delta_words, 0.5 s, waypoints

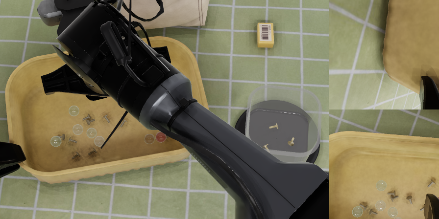R -78 781 386, -8 95 29, 97 0 26, 6. L -191 800 292, 73 58 37, 51 -82 26, 13. Camera 865, -1 91 40, 100 1 0

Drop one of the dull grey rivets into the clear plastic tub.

R right 2 up 18 away 1 tipaway 1 tipleft 1 close 5 L right 0 close 2
